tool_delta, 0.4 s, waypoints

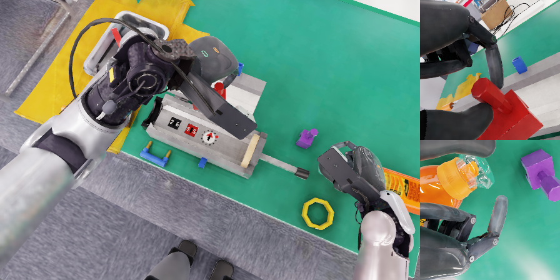R 306 668 149, -47 79 40, 58 -6 81, 42, tips 45 120 113, 52 133 149, 32 95 72, 10 104 72, -13 111 70. L 18 519 258, 0 100 3, -72 2 -70, 16, tips 38 -127 86, 44 -126 146, 18 -97 70, -3 -104 71, -18 -108 68. Camera 759, 0 96 28, 100 0 0

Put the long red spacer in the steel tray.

R508505501501501498498 L391496469505497462492t500500500
